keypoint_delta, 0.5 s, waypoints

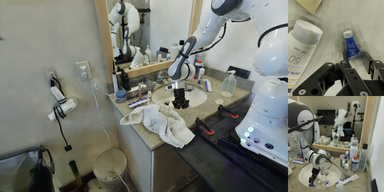R 250 606 760, 10 85 -52, 56 -48 -68, 30. Camera 512, -1 52 85, 100 1 0

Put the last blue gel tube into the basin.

R501501501492506509507493491
